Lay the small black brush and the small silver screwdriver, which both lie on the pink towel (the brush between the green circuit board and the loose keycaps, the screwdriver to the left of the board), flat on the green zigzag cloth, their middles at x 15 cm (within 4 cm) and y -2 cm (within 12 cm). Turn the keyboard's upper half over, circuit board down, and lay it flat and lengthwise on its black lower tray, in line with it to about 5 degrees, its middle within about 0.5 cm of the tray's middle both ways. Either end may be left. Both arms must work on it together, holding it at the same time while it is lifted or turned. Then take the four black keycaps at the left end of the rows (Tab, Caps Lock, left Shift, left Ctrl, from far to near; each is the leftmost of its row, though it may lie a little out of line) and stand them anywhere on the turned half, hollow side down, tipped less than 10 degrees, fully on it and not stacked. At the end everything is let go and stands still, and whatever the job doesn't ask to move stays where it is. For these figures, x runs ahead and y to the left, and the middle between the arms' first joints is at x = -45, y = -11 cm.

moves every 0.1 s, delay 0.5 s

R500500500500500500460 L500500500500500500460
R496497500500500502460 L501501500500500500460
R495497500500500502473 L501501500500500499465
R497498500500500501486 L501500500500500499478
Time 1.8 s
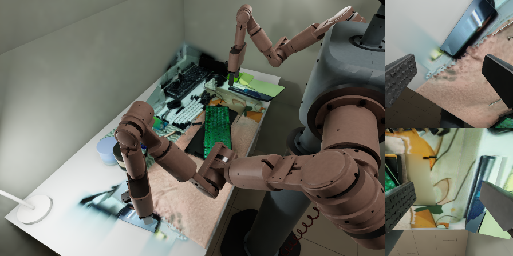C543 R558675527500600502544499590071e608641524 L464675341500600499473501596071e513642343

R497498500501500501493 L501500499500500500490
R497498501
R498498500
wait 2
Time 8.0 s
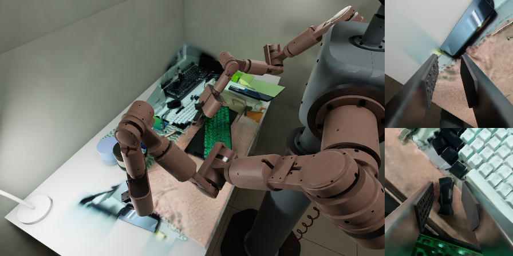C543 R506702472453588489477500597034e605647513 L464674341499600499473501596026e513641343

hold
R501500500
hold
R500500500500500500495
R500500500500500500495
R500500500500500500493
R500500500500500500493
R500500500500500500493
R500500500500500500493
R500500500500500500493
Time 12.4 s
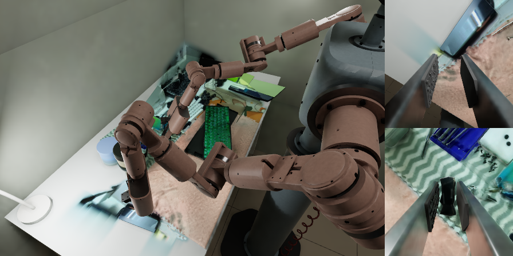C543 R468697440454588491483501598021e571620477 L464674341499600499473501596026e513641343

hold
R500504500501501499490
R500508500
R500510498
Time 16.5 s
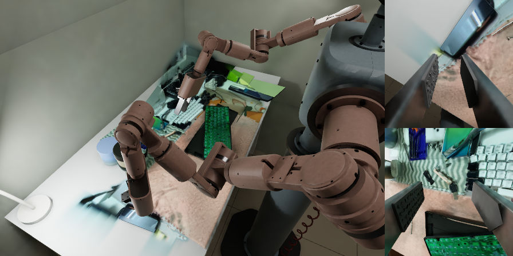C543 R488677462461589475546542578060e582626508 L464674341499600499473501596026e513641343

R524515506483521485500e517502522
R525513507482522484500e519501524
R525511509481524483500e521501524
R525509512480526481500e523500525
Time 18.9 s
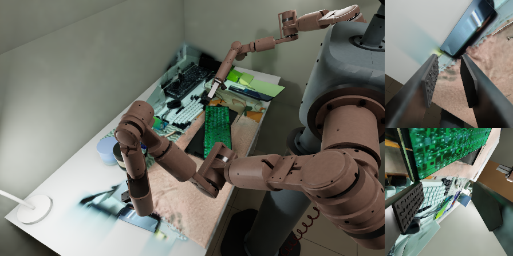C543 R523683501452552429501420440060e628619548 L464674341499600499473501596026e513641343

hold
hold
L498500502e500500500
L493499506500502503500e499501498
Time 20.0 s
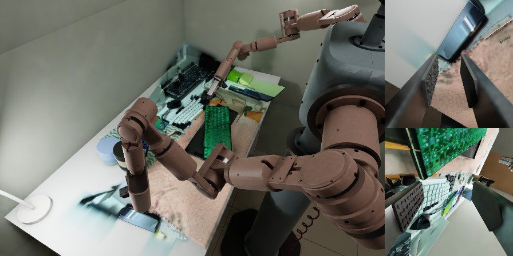C543 R523683502450551430498419442060e629619549 L459673348490599498480500598026e512642341

L518513554499520506500e500508489
L529519552500520504500e501509489
L540525549500519501500e502509489
L549529542499518499500e502507491
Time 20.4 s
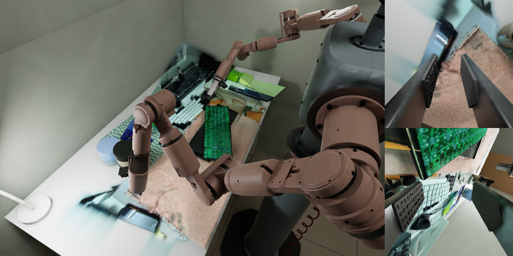C543 R523683502450551430498419442060e629619549 L455672363477597500498499600026e511645338

L554532534498518497500e502507492
L556533525497516496500e503507493
L553530516497513496500e503506494
L547526509498511495500e503505494
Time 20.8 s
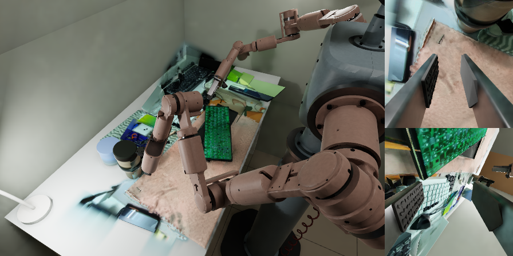C543 R523683503450551430498419442060e629619549 L468681388472596509529500596026e512648334

L536520504498508496500e502504495
L520511501498504498500e501502498
L507504500e500501499
hold
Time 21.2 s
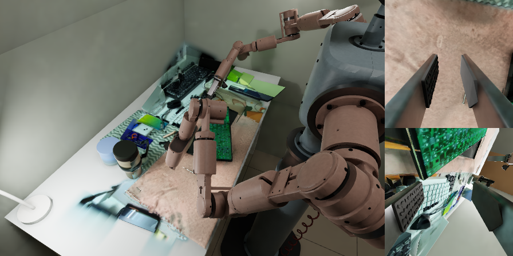C543 R523683503450551430498419442060e629619549 L488692397479597511546500589026e512650331

hold
hold
hold
L500501500
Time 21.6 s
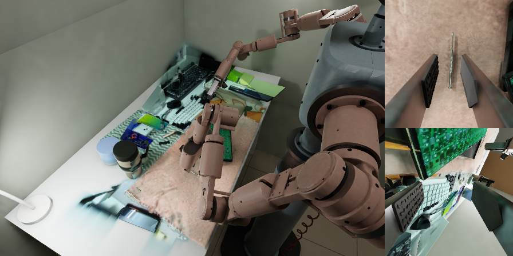C543 R523683503450551430498419442060e629619549 L498697399483598510553500585026e513651330

L500502500500501500500
L500503500
L500503500e512508501
L500503500500501500500e514508502
L502503501
L501502501501501500500
L501502501
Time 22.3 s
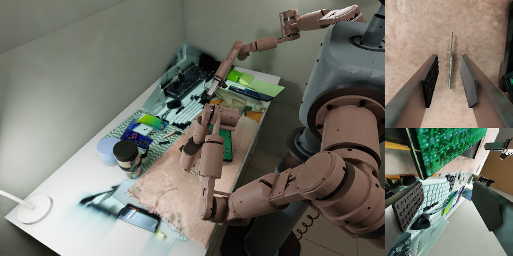C543 R523683503450551430498419442060e629619549 L498698399483598510553500585026e514652330

L500503500
L500503500500501500500e509504502
L500503500e510505502
L501502500500501500500
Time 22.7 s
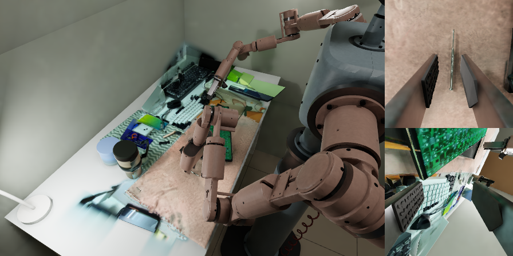C543 R523683503450551430498419442060e629619549 L498699398484598510555500584026e516654330

L501502500
L500502500
L500502500
L500503500
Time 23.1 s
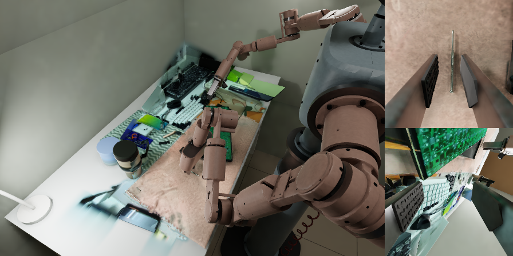C543 R523683503450551430498419442060e629619549 L498700398483598511556500583026e518655330

L500503501e507503502
L500503500e507503502
L501503500
hold
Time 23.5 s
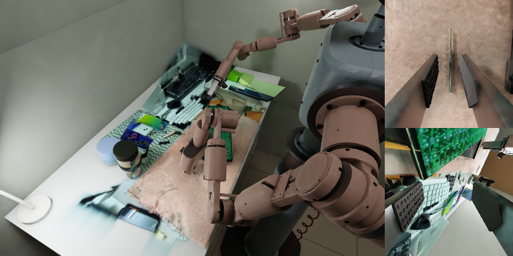C543 R523683503450551430498419442060e629619549 L498701399484598512556499583026e519655330

L500502500
L500502501
L500503500
L500503500
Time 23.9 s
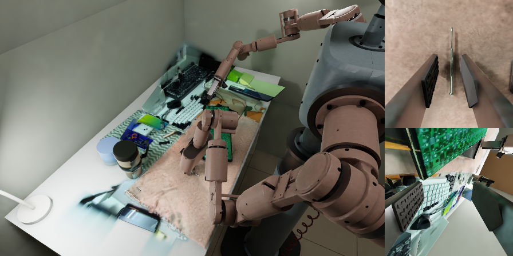C543 R523683503450551430498419442060e629619549 L498702398484598511557500582026e520656330

L500500500
L500500500
hold
L500500500
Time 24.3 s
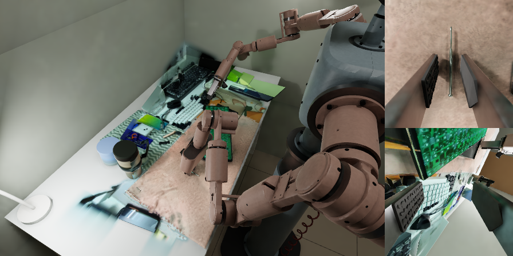C543 R523683503450551430498419442060e629619549 L498703399484598511556500583026e521656330

L501498500
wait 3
L500500500500500500495
L500500500500500500495
L500500500500500500493
L500500500500500500493
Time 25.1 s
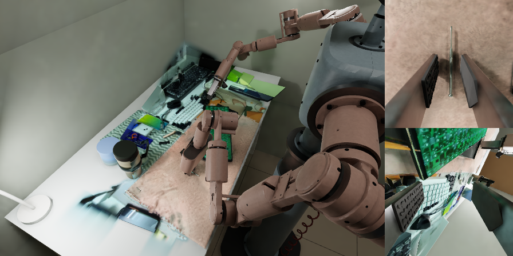C543 R523683503450551430498419442060e629619549 L498703398484598511556500583025e521656329

L500500500500500500493
L500500500500500500493
L500500500500500500494
L500500500500500500495
L500500500500500500495
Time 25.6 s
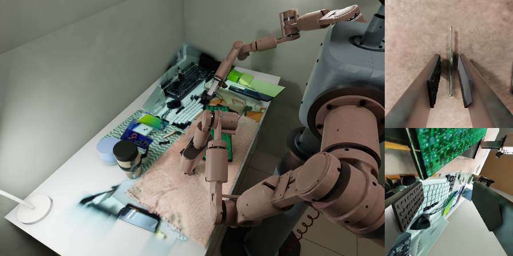C543 R523683503450551430498419442060e629619549 L498703398484598511556500583018e521656329

L500500500500500500495
hold
hold
hold
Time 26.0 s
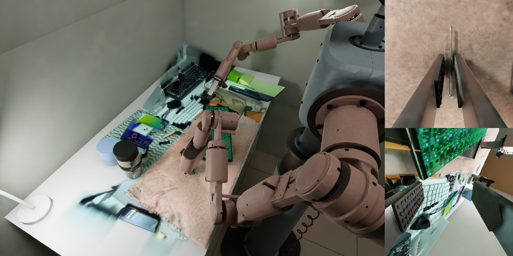C543 R523683503450551430498419442060e629619549 L498703398484598511556500583007e521656329

hold
L500493500
L500487500
L498480502
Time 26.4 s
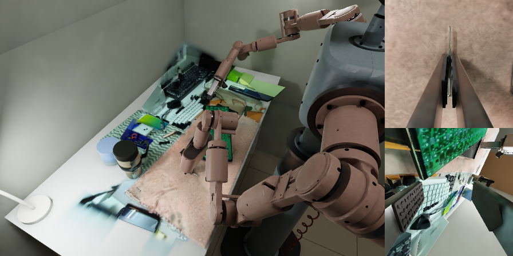C543 R523683503450551430498419442060e629619549 L498703398484598511556500583003e520656330

L495476504
L492471507
L491469508
L495481506
L498493503
hold
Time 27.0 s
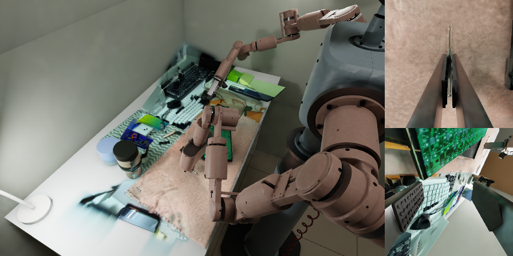C543 R523683503450551430498419442060e629619549 L497695398484598510556501583003e519653333

hold
hold
L499501502500501500500e499499501
L495503509499505500500e496496502
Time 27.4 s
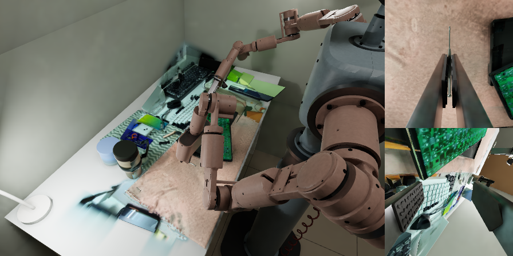C543 R523683503450551430498419442060e629619549 L495688401483598511556500583003e516650337

L489506517499510500500e491491505
L484509524499514500500e487487506
L479512529499517500500e484482508
L474513530499518500500e483479509
L471512530500518500500e482476510
L468511530501517500500e482474510
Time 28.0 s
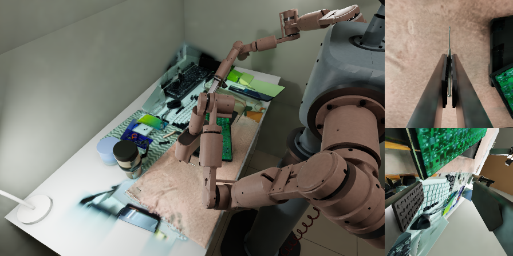C543 R523683503450551430498419442060e629619549 L493690404484598511563501578003e514648338

L465510527502516500500e482472510
L463507524503515500500e483472509
L463506519504512500500e485474508
L466502516504509501500e488477506
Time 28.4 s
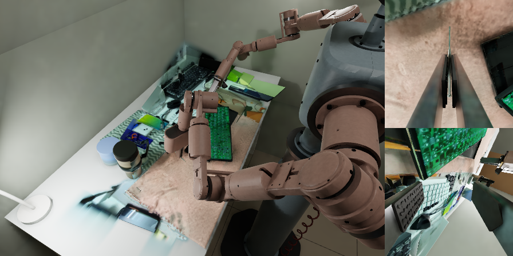C543 R523683503450551430498419442060e629619549 L484696416488598514582502557003e508640342

L469501511504506502500e490480505
L476499507503505502500e493485503
L485499503502503501500e496490503
L494499501e498495502
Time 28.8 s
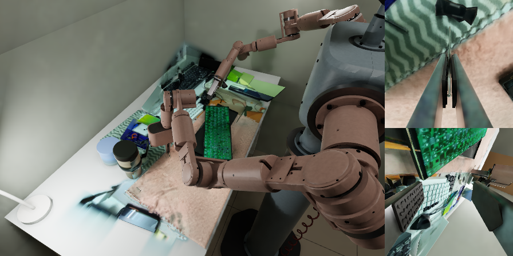C543 R523683503450551430498419442060e629619549 L469700426492598520593500536003e502629345

hold
hold
hold
hold
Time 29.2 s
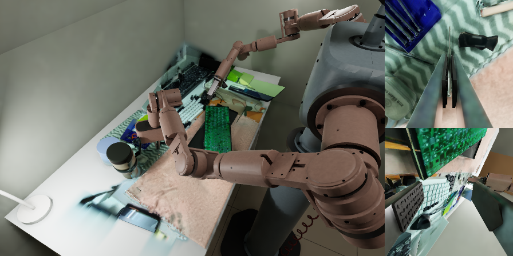C543 R523683503450551430498419442060e629619549 L460700430492597525596501528003e498623347

L500501500
L500502500
L500503500
L500503499
L500503500e496494500
L500503500e495493500
L499502498499499500500
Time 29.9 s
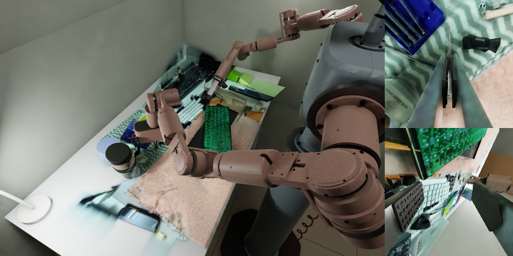C543 R523683503450551430498419442060e629619549 L459700431492596525596500528003e498623347

L500502499
L500502500
L500503500
L500503500
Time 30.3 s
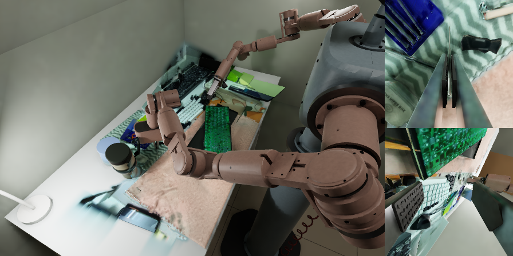C543 R523683503450551430498419442060e629619549 L460701431493596525596500528003e497622347

L500503500
L500503500
L501502500
L501502500
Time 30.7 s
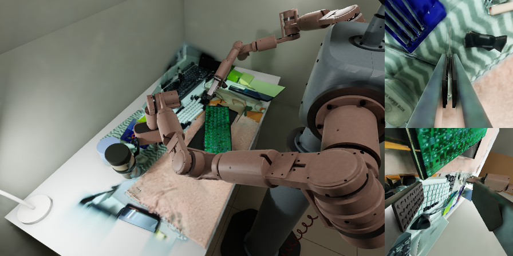C543 R523683503450551430498419442060e629619549 L459702430493597525596500529003e497622347

L500502500
L500503500
L500500500
L500500500
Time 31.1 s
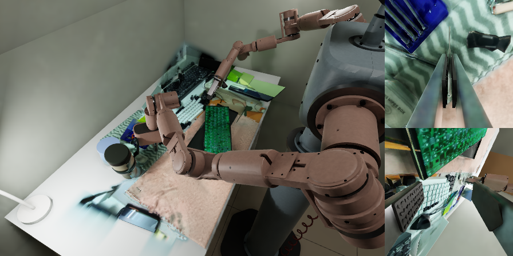C543 R523683503450551430498419442060e629619549 L459702430492597525596500529003e497622347

hold
hold
hold
L500499500
L500499500500500500508
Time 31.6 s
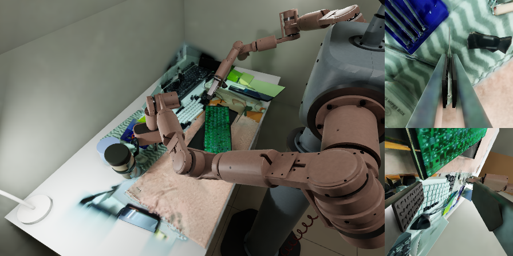C543 R523683503450551430498419442060e629619549 L459703430492597525596500529003e497622347

L500500500500500500508
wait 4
L500489500
L500477500
L510471499503497494540
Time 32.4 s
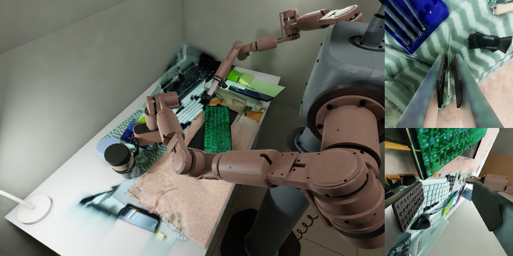C543 R523683503450551430498419442060e629619549 L459703430492597524596500529009e497621346

L520467498506493487540
L531468494507492485540
L539469493507493485533
L543471491507493485517e494516472
L543471492508493485500e496517473
L542471491508493485500
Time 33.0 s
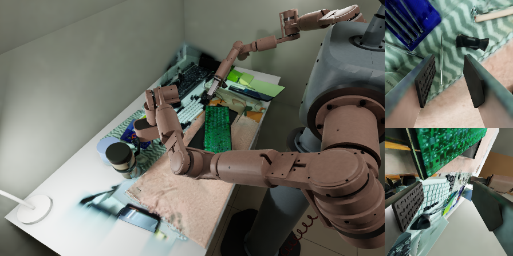C543 R523683503450551430498419442060e629619549 L464693430500596528594490533049e495622343

L544472491507493485500
L543470493507493485500
L544471493507493485500
L526484495505496491500
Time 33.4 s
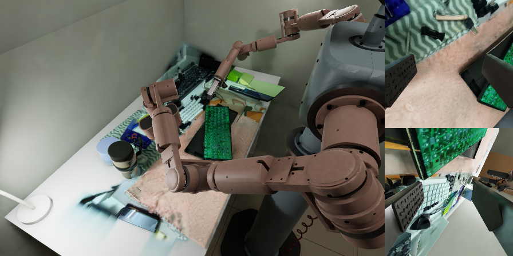C543 R523683503450551430498419442060e629619549 L484677427519589541583463542082e494628334

L508496498
L500500499
hold
hold
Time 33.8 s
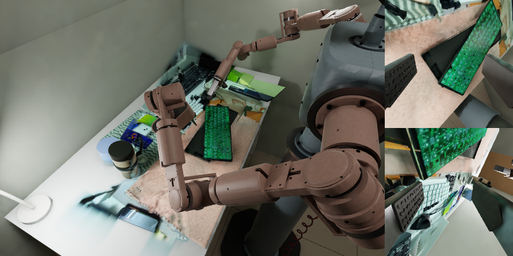C543 R523683503450551430498419442060e629619549 L501665424532579552568443546082e496635327

hold
hold
L505505499500501498500e501503496
L520518494502500490500e506515482
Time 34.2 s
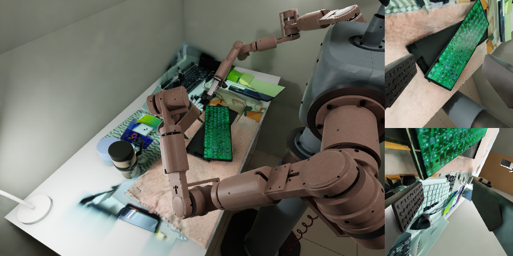C543 R523683503450551430498419442060e629619549 L502665424533578552567441545082e498639324

L539531487504498481500e514529463
L553540478505496474500e523537446
L558538473505494471500e528536438
L557533469504491469500e532531435
L548526471502489472500e533523440
L536519475500490477500e527514451
L522512484500494486500e517507470
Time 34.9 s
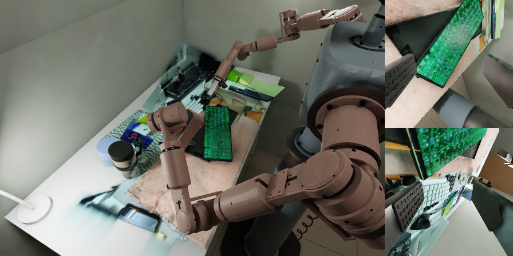C543 R523683503450551430498419442060e629619549 L519676419552561560545421542082e504648309

L509506492500498494500e508503487
L502501498
hold
hold
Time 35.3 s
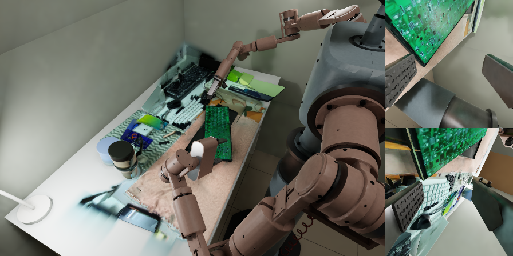C543 R523683503450551430498419442060e629619549 L537686408562538569508410543082e513657291

hold
R500504498 L501501502
R500508497 L503503505
R500507497 L503502505
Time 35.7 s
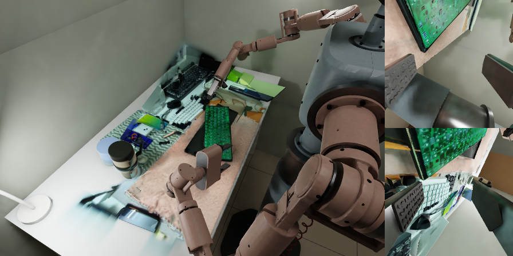C543 R523684502450551430498419442060e629619548 L539687407562536569505410543082e516658287

R501507496 L503502505
R500507496 L503502505
R500507496 L503502505
R500506497e496498500 L503502505
R500506498e496497500 L503502504
R501506497 L502501503e495497501
R500504498 L501501503e494497501
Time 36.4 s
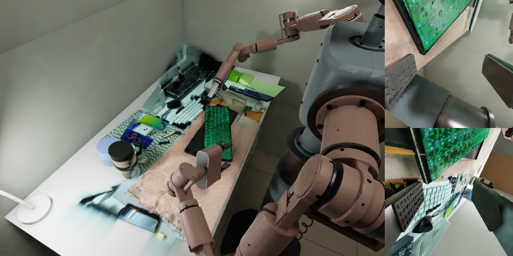C543 R523687501451551430498419442060e629620548 L540688409562536570505410543082e517659288

R500504499 L501501502
R500504499 L501501502
R500504498 L501501502
R500504498 L501501501
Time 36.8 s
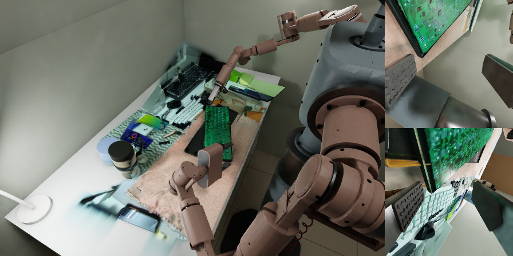C543 R524689500451551430498419442060e628621548 L541688411562536570505410543082e517659289

R500503500 L501501500
R500503500 L500501501
R500503500 L500501501
R500503500
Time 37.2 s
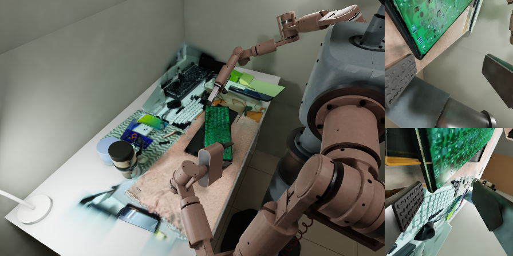C543 R524691500451552430498419442060e628621547 L541689412562536570504410543082e516658289

R500502500e496497500 L500501500
R500502500e496497500
R499501500 L500501500e495497499
R500501500 Le494496499
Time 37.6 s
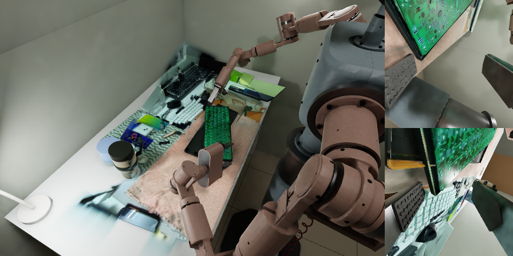C543 R524692500451552430498419442060e628622547 L541689412562536570504410543082e516658289

R500502500
R500503500 L500501500
R500502500 L500501500
R499502499 L500502500
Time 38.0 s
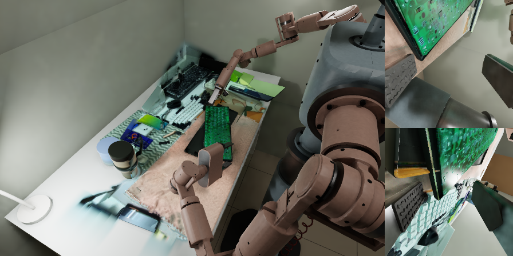C543 R525694499451552430497419442060e627622547 L541689412562536570505410543082e516658289

hold
hold
hold
hold
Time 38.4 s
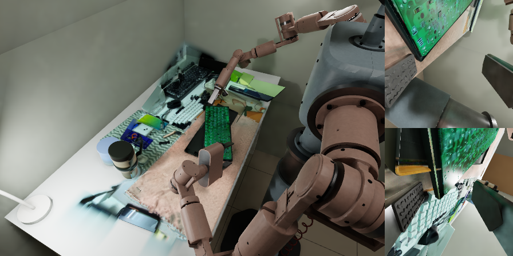C543 R524694500451552430498419442060e627622547 L541689412562536570505410543082e515658289

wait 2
R500500501 L500501500
R500500501500499500500 L500502500
L500502500499501499500
L500502500
L500502500
hold
L501501500
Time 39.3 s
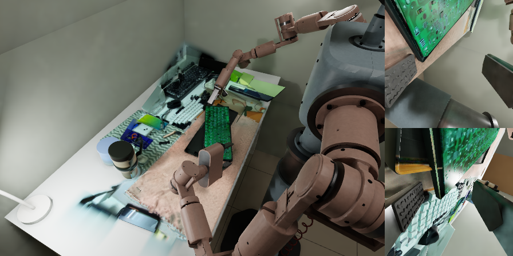C543 R524695500451552430498419442060e627622546 L541690412562536569505410543082e515658290

L501502501
L500503501
L500502500
L500502500
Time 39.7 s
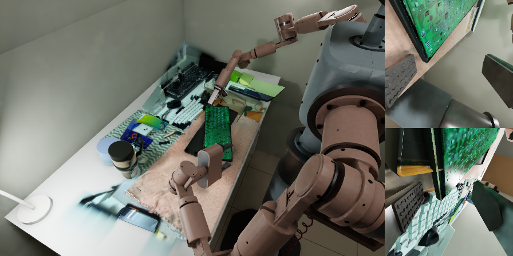C543 R524695500451552430498419442060e626622546 L540691412563537569505410544082e515658290

L500503500
L500500500
hold
hold
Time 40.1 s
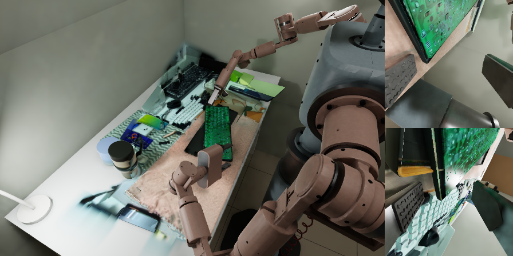C543 R524695500451552430498419442060e626622546 L541691412563536569504410544082e515658290

hold
R500500498 L500501502
R500500496 L500500504
R500500494 L500500507
R500500493 L501500508
R500500493 L501500509
R499500493 L501500510
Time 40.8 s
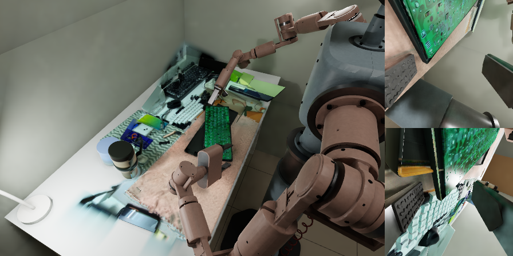C543 R524695499451552429498419442060e626622546 L541691412563536569504410544082e515658291

R500501494 L500500509
R500500500 L500500500500500500500
R500500500 L500500500
L498501496
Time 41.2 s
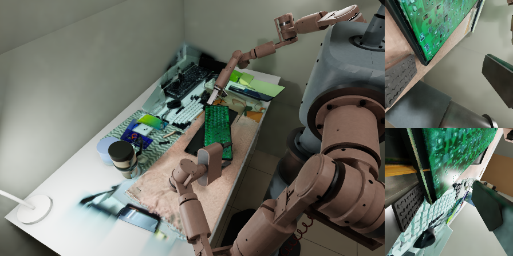C543 R523694497451551430499419442060e626622546 L541691415563536569504410544082e514658293

L500500496
L500500498
hold
hold
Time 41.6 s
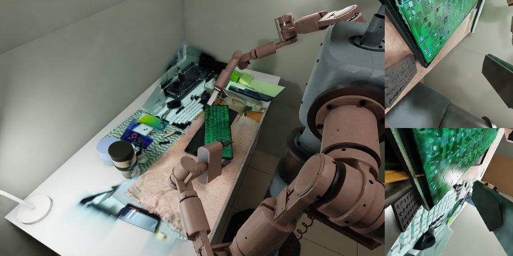C543 R523694496451552430498419442061e627622546 L541691415563536568504410544082e514658294

R500501500 L500500501497499501500
L500500502494498501500
R500501500 L500500502495499502500
R500502500 L500501501495499502500
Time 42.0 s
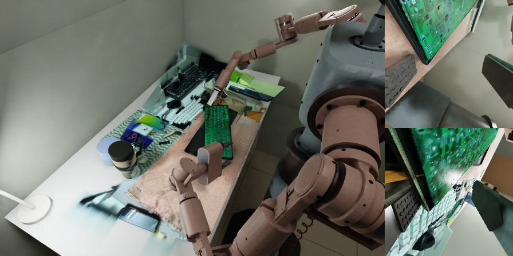C543 R523694496451552430498419442061e627622546 L541692415563537569503411545082e514657293

L500501502494498502500
R500502500 L500501502495498502500
L500501501
L500502500
L500503500
